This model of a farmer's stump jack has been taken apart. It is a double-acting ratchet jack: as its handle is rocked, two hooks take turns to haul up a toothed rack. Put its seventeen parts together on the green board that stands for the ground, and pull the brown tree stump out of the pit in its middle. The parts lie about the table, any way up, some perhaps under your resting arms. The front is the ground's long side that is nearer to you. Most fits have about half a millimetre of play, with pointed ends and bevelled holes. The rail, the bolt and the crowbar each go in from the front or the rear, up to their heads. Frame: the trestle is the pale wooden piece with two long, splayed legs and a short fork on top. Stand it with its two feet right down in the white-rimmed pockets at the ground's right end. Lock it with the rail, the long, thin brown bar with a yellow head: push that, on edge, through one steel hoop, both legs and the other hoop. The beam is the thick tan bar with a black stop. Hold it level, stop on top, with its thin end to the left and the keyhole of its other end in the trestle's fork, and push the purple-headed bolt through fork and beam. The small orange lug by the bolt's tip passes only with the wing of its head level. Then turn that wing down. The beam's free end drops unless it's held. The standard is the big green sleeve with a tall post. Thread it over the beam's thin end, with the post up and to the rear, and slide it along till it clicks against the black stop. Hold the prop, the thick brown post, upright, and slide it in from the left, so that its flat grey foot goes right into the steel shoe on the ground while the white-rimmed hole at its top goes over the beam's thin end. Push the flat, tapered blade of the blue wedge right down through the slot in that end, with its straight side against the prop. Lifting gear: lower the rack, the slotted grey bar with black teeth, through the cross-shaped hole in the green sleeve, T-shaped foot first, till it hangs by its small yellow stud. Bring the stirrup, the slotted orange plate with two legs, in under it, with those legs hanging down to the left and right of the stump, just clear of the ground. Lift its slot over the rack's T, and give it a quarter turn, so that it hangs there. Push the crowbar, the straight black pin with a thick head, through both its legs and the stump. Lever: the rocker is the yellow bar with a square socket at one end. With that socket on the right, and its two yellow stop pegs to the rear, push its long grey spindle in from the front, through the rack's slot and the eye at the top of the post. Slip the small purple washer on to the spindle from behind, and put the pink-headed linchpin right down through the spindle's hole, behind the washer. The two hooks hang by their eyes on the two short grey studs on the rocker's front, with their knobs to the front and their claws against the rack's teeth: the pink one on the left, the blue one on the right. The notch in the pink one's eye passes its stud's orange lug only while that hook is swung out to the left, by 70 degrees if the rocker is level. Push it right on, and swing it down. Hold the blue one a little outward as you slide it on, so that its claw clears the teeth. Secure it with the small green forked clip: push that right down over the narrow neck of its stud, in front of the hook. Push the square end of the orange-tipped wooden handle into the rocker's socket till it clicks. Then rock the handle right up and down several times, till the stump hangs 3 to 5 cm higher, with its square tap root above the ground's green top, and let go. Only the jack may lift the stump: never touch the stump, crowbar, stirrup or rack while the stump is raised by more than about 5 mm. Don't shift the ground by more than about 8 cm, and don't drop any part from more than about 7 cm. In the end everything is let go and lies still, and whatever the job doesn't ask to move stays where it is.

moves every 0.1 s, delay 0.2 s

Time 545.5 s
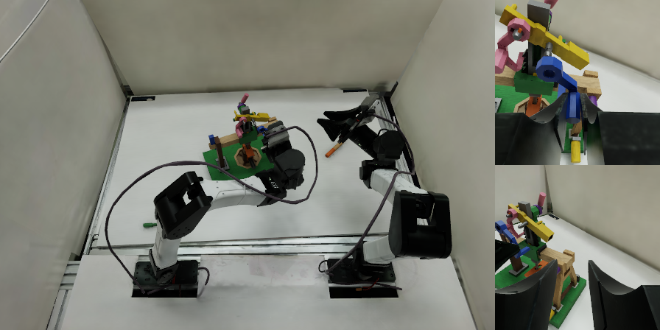C558 R552658395426473561564501577033 L512675390469499595591470529014

R500502500 L495516510
L494516511
L493517512498499502490
L494517512498499502490
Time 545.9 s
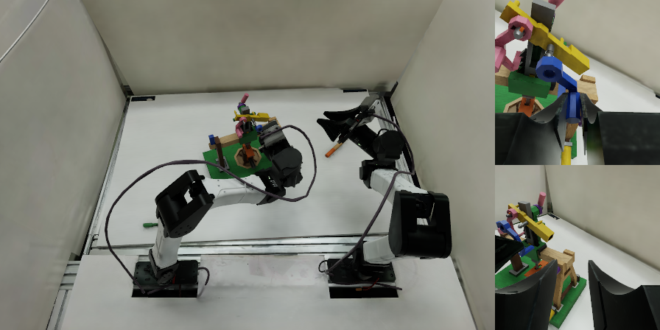C558 R552658395426473561564501577033 L510675392467499594588463530014

L496517509498500503490
L499516507498501504490
L500515505498501504490
L501514505498502504490
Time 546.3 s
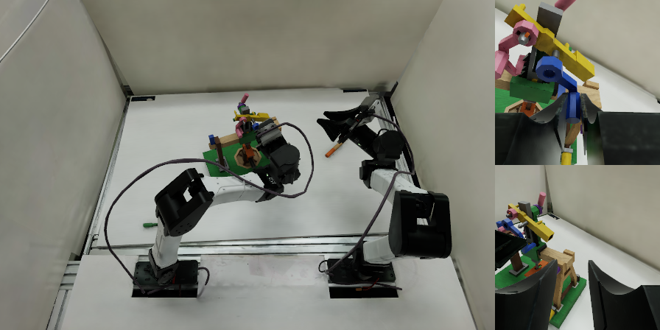C558 R552658395426473561564501577033 L509675394465499594587462532014

L500514504498502504490
L500514504498502504490
L501513504498502504490
L501511503498502503490
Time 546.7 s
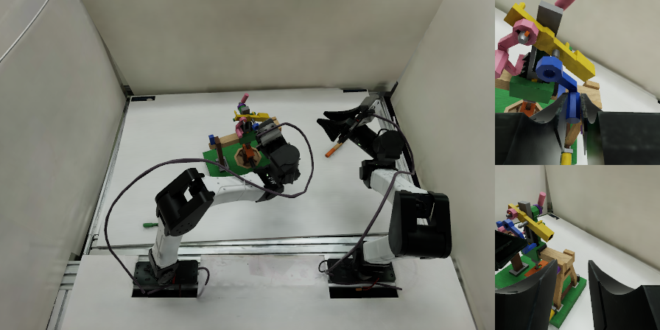C558 R552658395426473561564501577033 L509676394465499594587463532014

L501507501
L500503500
hold
hold
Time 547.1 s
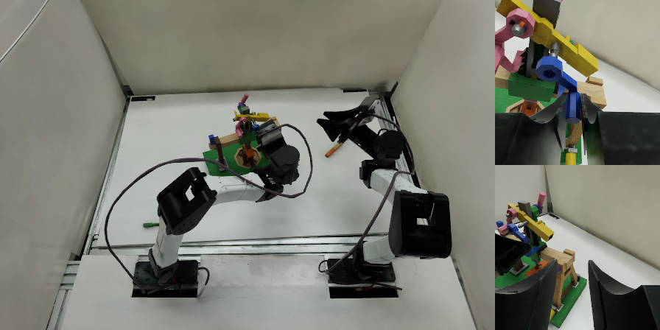C558 R552658395426473561564501577033 L509679395467499594589466531014

L499498499
L499498500
L499497500
L499497500
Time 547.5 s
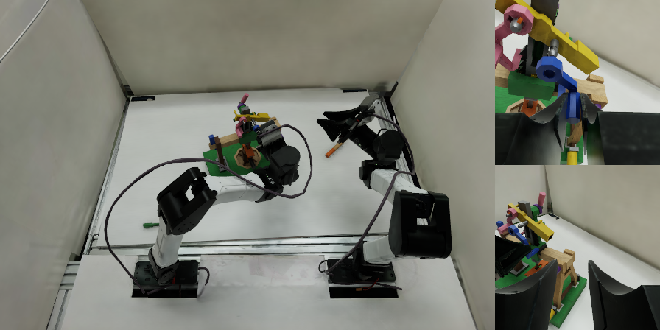C558 R552658395426473561563501577033 L509680395467500595589467531014

L499497500
L499497499
L499497499
L498497502500500501490
L497497504499501502490
L497497503
L499497502
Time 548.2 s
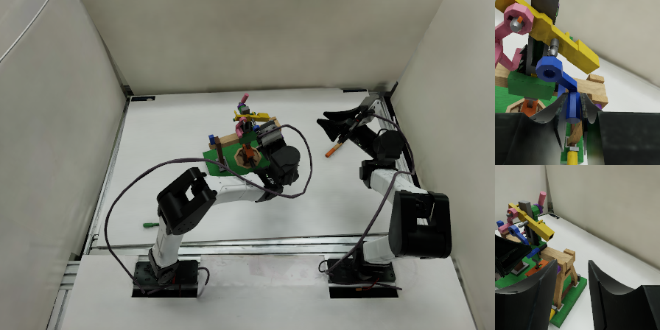C558 R552658395426473561563501577033 L509680395467500594589467531014

L501495500
L501495499
L501494499
L501494499
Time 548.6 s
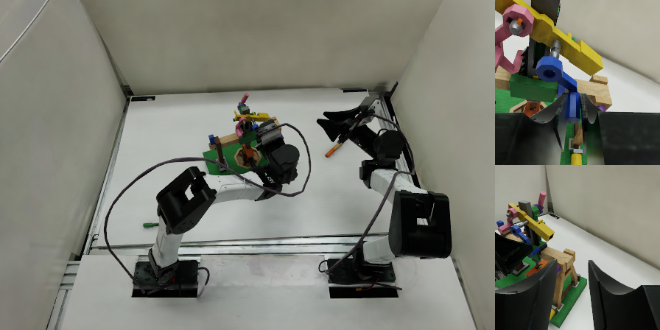C558 R552658395426473561563501577033 L508681396467500595590469531014

L501494499
L500495499
L500497499
hold
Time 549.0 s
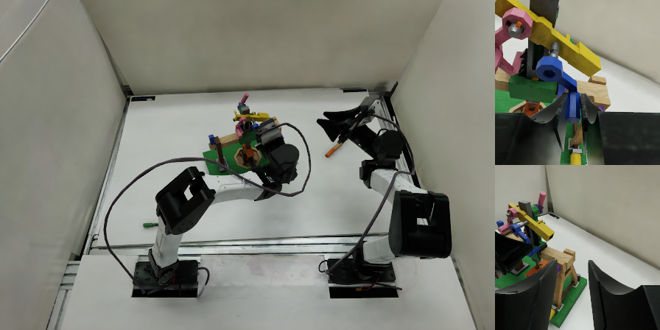C558 R552658395426473561563501577033 L508680396468500595590468530014

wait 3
L501500501
L500500503
L500500504
L499500505
L498500506
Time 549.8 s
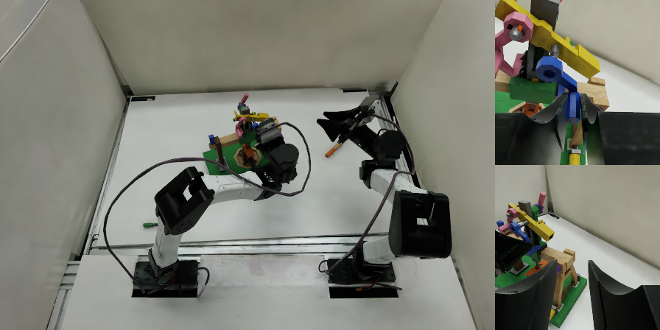C558 R552658395426473561563501577033 L508679396468500595590468530014

L497500508
L497500507
L498500506
L499500504
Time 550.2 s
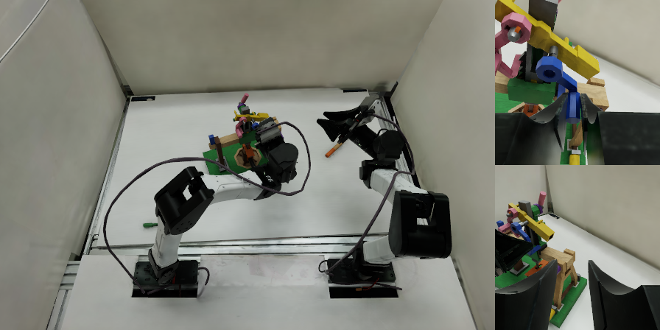C558 R552658395426473561563501577033 L508679397469500595590468530014

L499500504
L499500504
L499500504
L500500503
L500500503
hold
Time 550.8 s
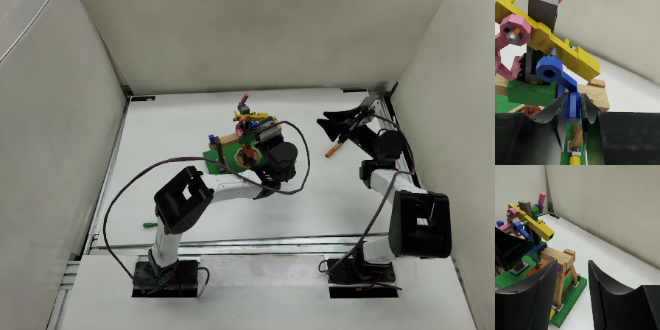C558 R552658395426473561563501577033 L508679397469500595590468529014

hold
L500502501
L500503500
L501503500
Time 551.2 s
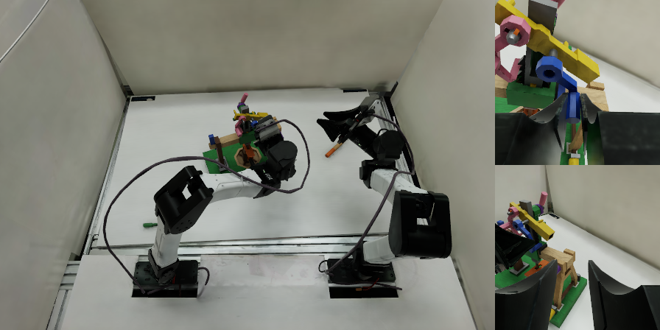C558 R552658395426473561563501577033 L507678398469500595590468530014

L501503500
L500503502499501501490
L499503505498501500490
L498502507497501500490
L497501509497501500490
L497499508
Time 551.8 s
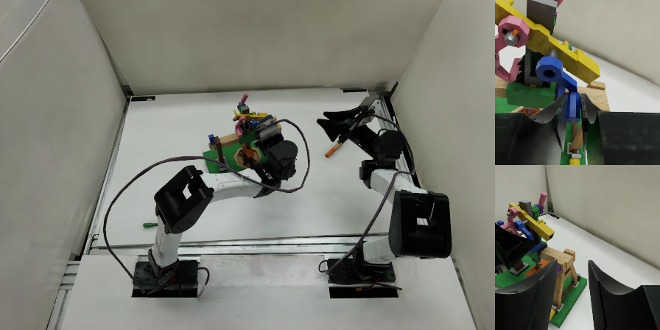C558 R552658395426473561563501577033 L507679399468501595590469530014

L497499507498501499490
L499498505
L498498505
L497498505
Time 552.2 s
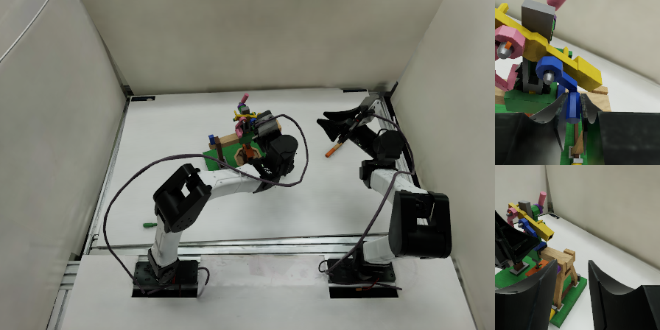C558 R552658395426473561563501577033 L506679402468503595590470531014

L497499504
L497498503
L498499502
L498499501
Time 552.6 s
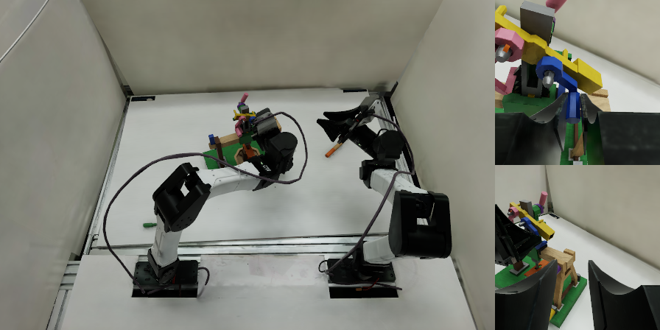C558 R552658395426473561563501577033 L506679403469504595590470531014

L498499501
L498499501
L498499501
L498499501
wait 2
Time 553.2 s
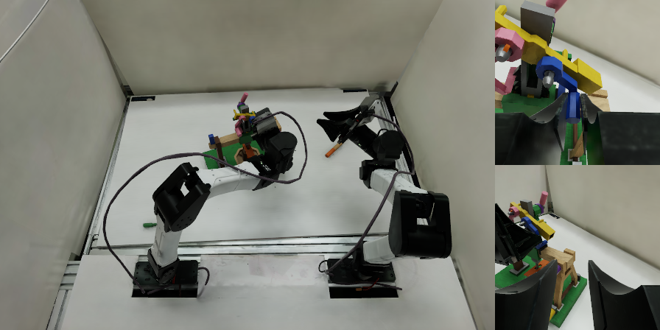C558 R552658395426473561563501577033 L506679403469504595590469531014

hold
hold
hold
hold
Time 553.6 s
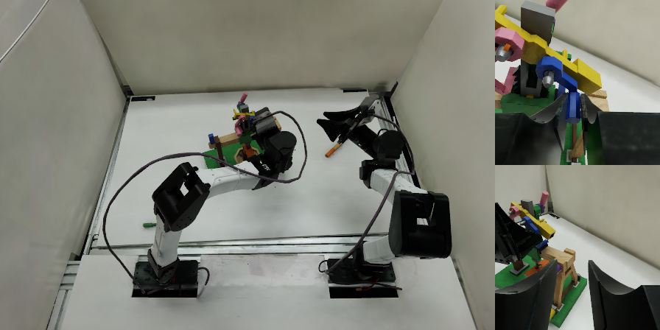C558 R552658395426473561563501577033 L506679403469504595590468530014

L499501498499500503490
L500501498498500506490
L500502497497500508490
L501502496496501511490
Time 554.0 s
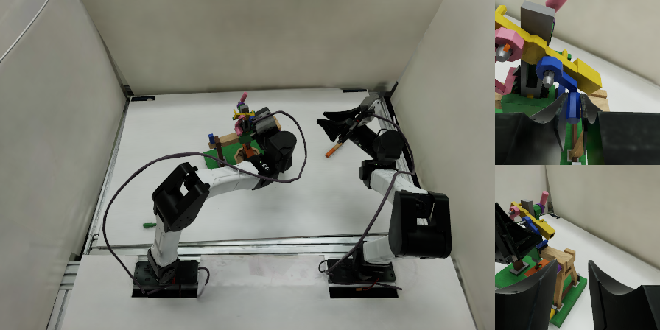C558 R552658395426473561563501577033 L506679403469504595590469530014

L500503496496501512490
L500503496496500513490
L501502496496500511490
L501502496497500510490
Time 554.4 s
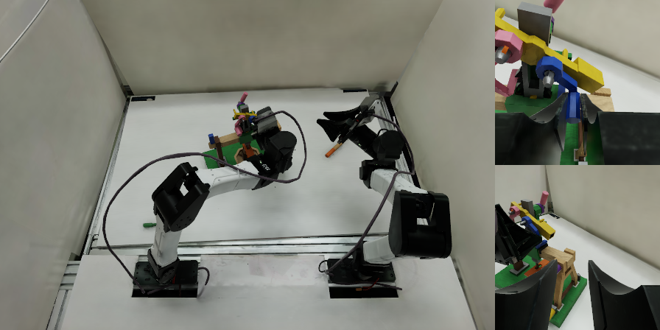C558 R552658395426473561563501577033 L505679403470504595592477530014

L502502497498500507490
L503501497498500505490
L503501497499500503490
L503501497
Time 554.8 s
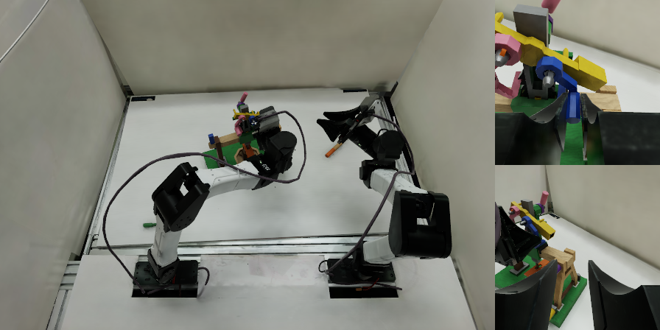C558 R552658395426473561563501577033 L505680403470505595594483530014

L503500497
L503500497
L503500498
L502500499
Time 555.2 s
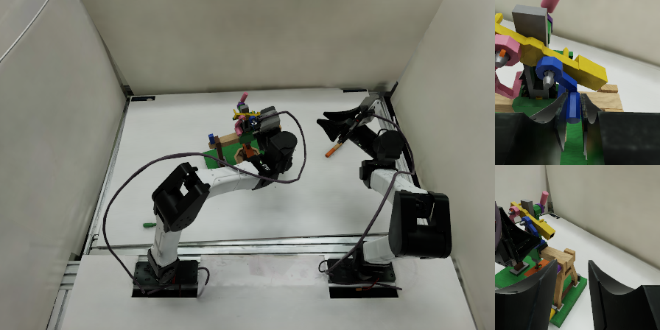C558 R552658395426473561563501577033 L505680402470505595594485530014

L502499500
L502499500
hold
hold
hold
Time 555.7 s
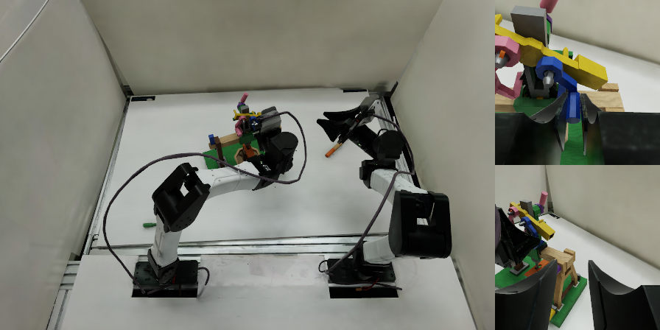C558 R552658395426473561563501577033 L505680402470505595594486530014

hold
L500500500500500500523
L501500500500501500523
L501500500500501500521
hold
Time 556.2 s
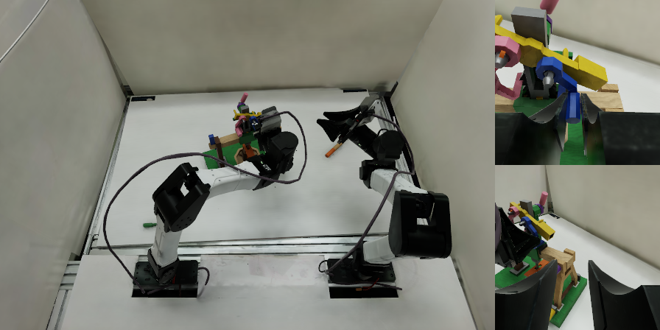C558 R552658395426473561563501577033 L505679402470505595594486531034

L499502499499500501500
L498503499
L499499493499499502500
L499496487498499502500
L498494478497499503500
L499491471496499504500
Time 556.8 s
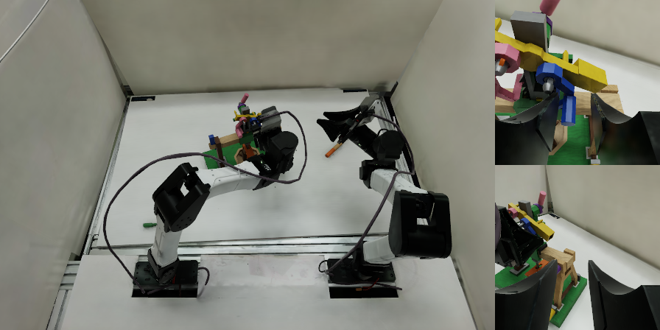C558 R552658395426473561563501577033 L505679402469505595594486532035

L487489464494498503500
L475489460493496503500
L471490467493496502500
L461496471492494502500
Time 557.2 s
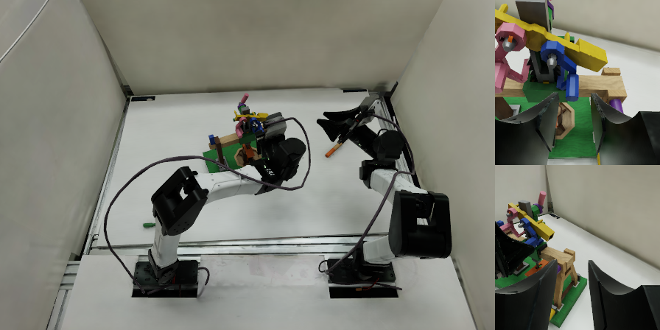C558 R552658395426473561563501577033 L505679393469509595595493531035

L455502475490493502500
L448507474489491503500
L457505479491493502500
L455505478489492500500
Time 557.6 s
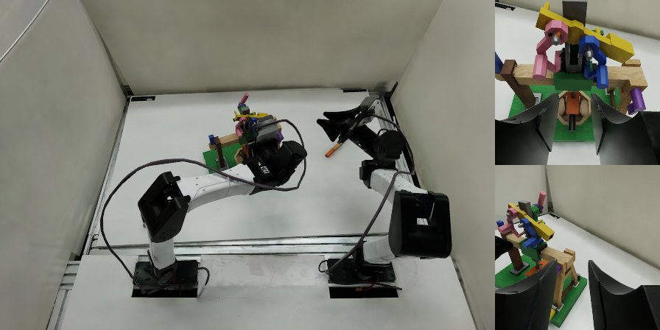C558 R552658395426473561563501577033 L497678386465516592593497536035

L452507478487491498500
L452506479487491497500
L448508476485490496500
L446510474484489495500
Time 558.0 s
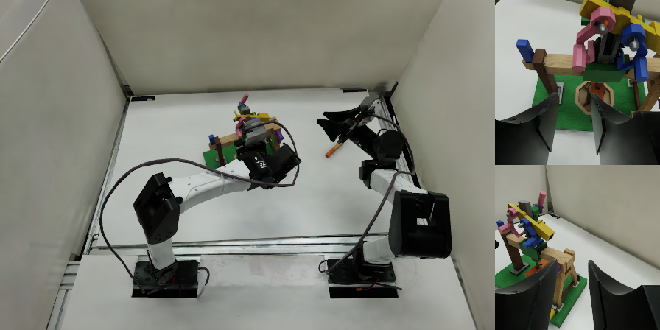C558 R552658395426473561563501577033 L487680381459525588591501542035

L451510475485489495500
L450513474484488495500
L449518472483488494500
L454518473484489495500
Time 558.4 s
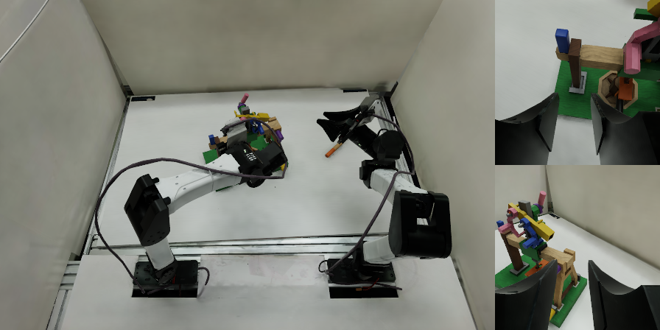C558 R552658395426473561563501577033 L476682376453538580586500550035

L452520472483489494500
L453520471483488493500
L459520474484490494500
L458520473484489493500
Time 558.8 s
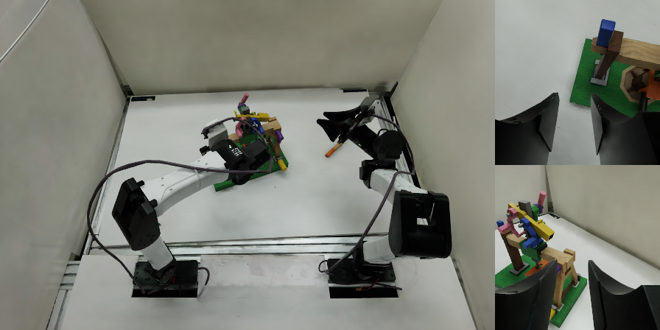C558 R552658395426473561563501577033 L465686371449551570581501559035

L459522471484488491500
L465520474486490493500
L463521473485489491500
L462522472485489490500
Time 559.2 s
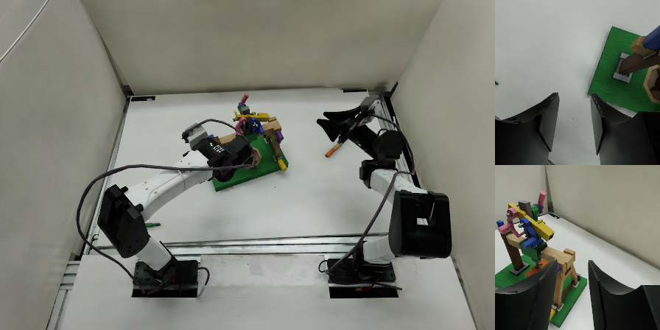C558 R552658395426473561563501577033 L454690366448563557574500567035

L468521475486491492500
L467521474487490490500
L470522475487491488500
L463527472485488486500
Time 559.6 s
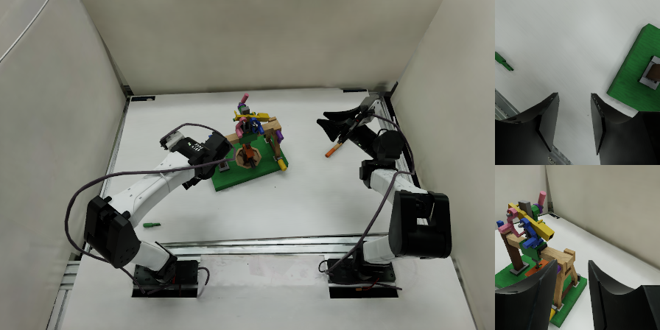C558 R552658395426473561563501577033 L445693361449573545566500575035

L460527471486487484500
L464527471487487482500
L467528472488488482500
L470528473489488481500
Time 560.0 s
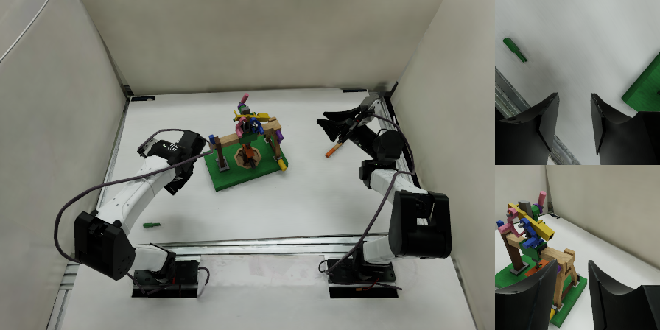C558 R552658395426473561563501577033 L432699355454584529552499586035

L472529474490489481500
L473529475491488480500
L474528476492488480500
L475527477494488479500
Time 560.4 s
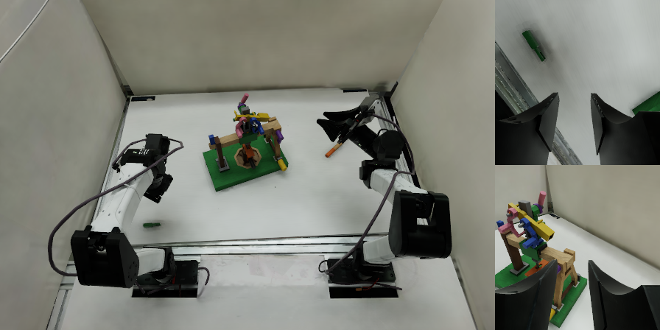C558 R552658395426473561563501577033 L420706349465592515534498594035

L477527477495488479500
L478529477495487479500
L479529478496487479500
L481527482498488481500
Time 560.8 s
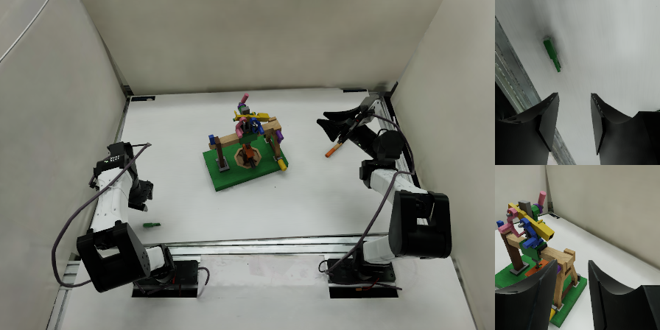C558 R552658395426473561563501577033 L408711343479597507514496599035

L485524486499489484500
L490520490500491487500
L495517491500494490500
L502516491500496491500
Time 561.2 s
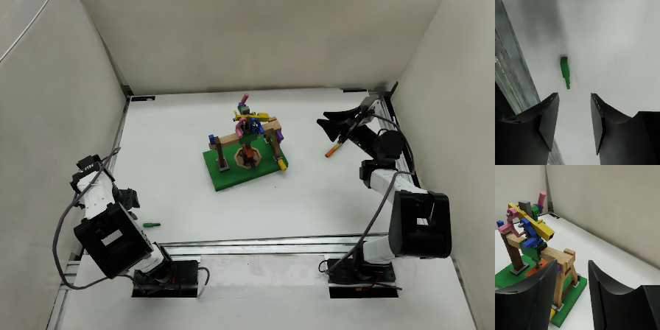C558 R552658395426473561563501577033 L399717340490600503498497600035

L508516490499498492500
L513517490498499492500
L514517489497499492500
L513517489497499492500
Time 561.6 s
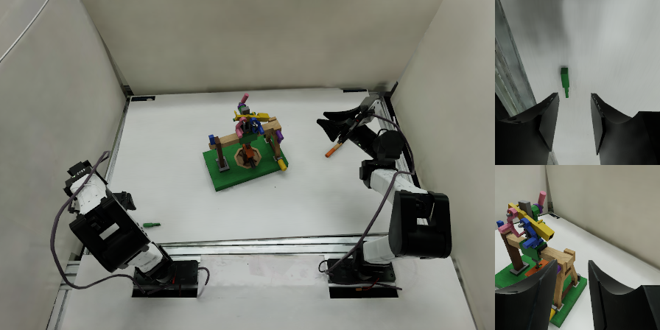C558 R552658395426473561563501577033 L398720339494600504494496600035

L512516489497498493500
L513516488497498492500
L513513489497499493500
L512510490497499494500
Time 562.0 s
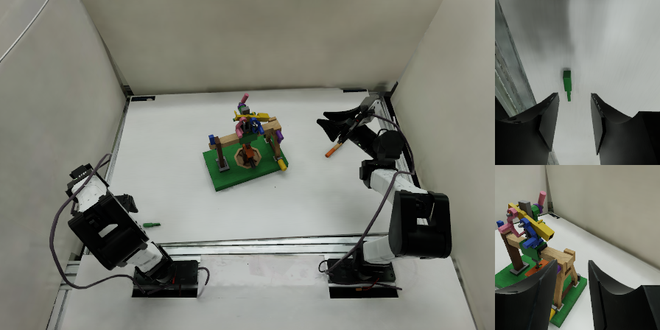C558 R552658395426473561563501577033 L398723338496600502493497600035

L512508491498499494500
L512507491498499494500
L512507491497499494500
L512507490497499494500
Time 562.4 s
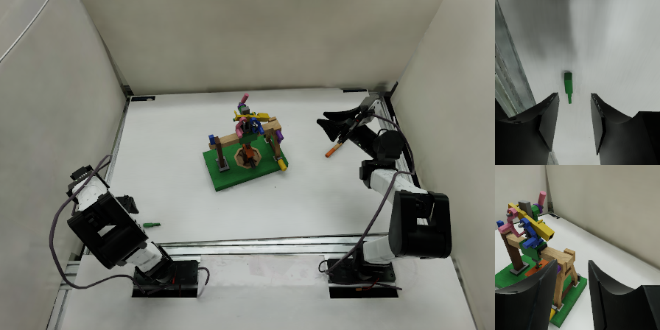C558 R552658395426473561563501577033 L398724338496600502493497600035

L511506491498499495500
L508503493498499496500
L505501496
L502499499
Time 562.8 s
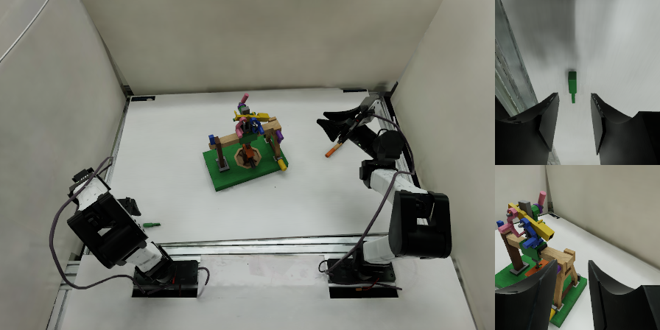C558 R552658395426473561563501577033 L400726336500600501492499600035

hold
hold
hold
hold
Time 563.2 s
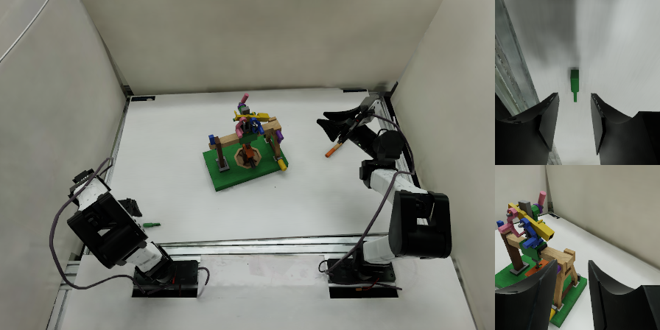C558 R552658395426473561563501577033 L401726336501600500492500600035

L500507504502500501500
L501514508503500502500
L502515508503500502500
L502517507502500502500
L501515507
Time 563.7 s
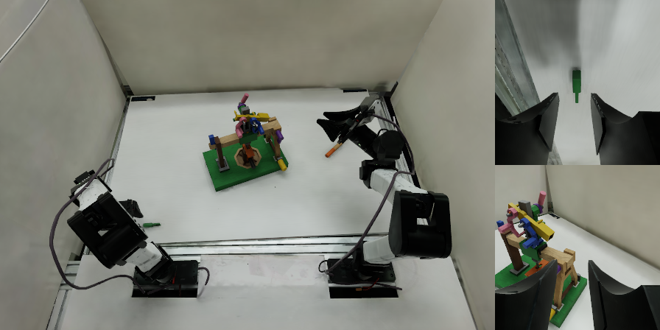C558 R552658395426473561563501577033 L402728335502600500492500600035

L502514506
L502513505501500501500
L501511505
L501510504
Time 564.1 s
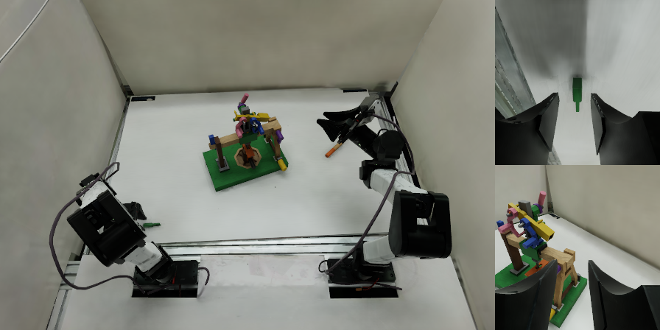C558 R552658395426473561563501577033 L403732335502600500492500600035

L503510503501500501500
L503510502500500500500
L502508503
L501506503
